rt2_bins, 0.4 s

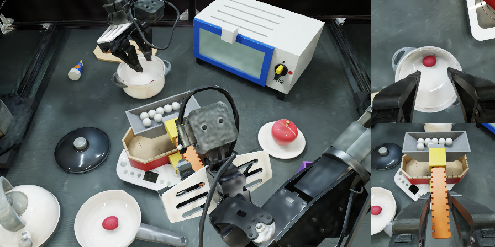R -161 3 143, 78 35 -52, 41 -91 0, 21. L 145 116 86, -18 -36 -92, -91 42 1, 36. Camera -425 2 559, 63 2 -77, 1 -100 -2

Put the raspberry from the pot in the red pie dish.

0 128 128 128 128 128 128 255 129 121 122 127 127 117 112
